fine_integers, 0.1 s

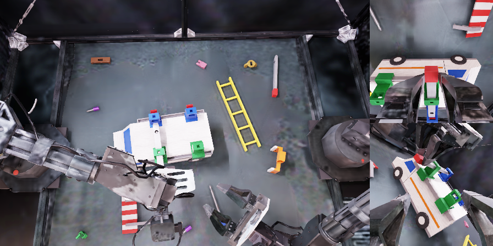R -144 -49 154, 55 83 2, 58 -40 71, 67. L -88 76 146, 22 2 -97, -11 99 0, 20. Camera -188 29 822, 34 -2 -94, -3 -100 1
-14448,-4935,15390,-13381,-16300,-21322,6709,-8821,7632,14618,-1629,29106,121,1962

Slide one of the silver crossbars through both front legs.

-14440,-4944,15381,-13369,-16319,-21322,6794,-8240,7771,14732,-1701,29176,108,0
